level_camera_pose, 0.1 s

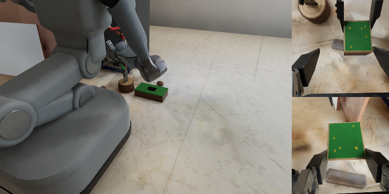R -363 501 1159, -75 53 40, 43 -7 90, 53. L -394 442 1196, 37 93 -8, -42 9 -90, 79. Camera 755, 0 56 83, 100 0 0
R409625540425553540543493590053 L402610549537593492458509410079

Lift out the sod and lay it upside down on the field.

R409625540425553540543493590012 L397614547533594493458508410079
